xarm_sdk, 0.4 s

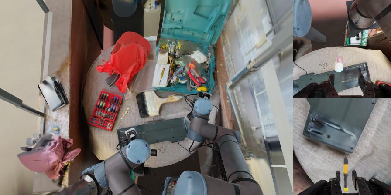R 445 -262 42, 11 -20 -97, 85 53 -1, 28. L 235 82 235, 3 0 -100, 12 99 0, 56. Camera 206 60 1223, 28 -2 -96, -5 -100 1
right.set_servo_cartesian([444.7, -261.6, 42.1, -179.4, 13.1, 122.0])
right.set_gripper_position(271)
left.set_servo_cartesian([235.3, 81.6, 234.6, 179.9, 1.5, 173.4])
left.set_gripper_position(540)

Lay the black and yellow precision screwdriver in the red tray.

right.set_servo_cartesian([444.7, -261.6, 17.1, -179.4, 13.1, 122.0])
right.set_gripper_position(278)
left.set_servo_cartesian([264.9, 228.5, 309.8, 179.5, 8.0, 178.3])
left.set_gripper_position(683)
